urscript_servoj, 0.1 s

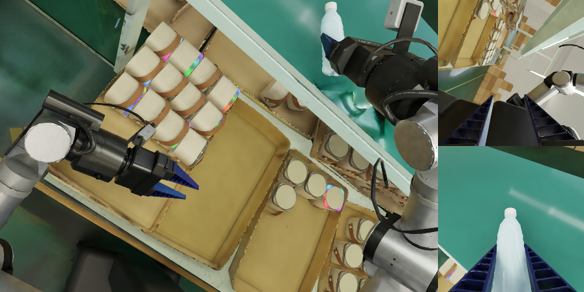R joints -117 -35 43 -54 -65 85 -62, 601 -16 561, 73 25 -64, 32 -95 0, 42. L joints -10 51 6 -113 130 79 41, 272 103 344, -1 -99 -17, 46 -15 88, 49. Camera 211 297 1003, 24 -32 -92, 27 -88 38
servoj([-2.0504, -0.6169, 0.7494, -0.9507, -1.1357, 1.4904, -1.0864]) # right
rq_move(150) # right
servoj([-0.1751, 0.8817, 0.1127, -1.9716, 2.2765, 1.3730, 0.7166]) # left
rq_move(134) # left

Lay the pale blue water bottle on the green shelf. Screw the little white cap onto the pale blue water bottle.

servoj([-2.0486, -0.5981, 0.7529, -0.9050, -1.1157, 1.4596, -1.0956]) # right
rq_move(194) # right
rq_move(132) # left
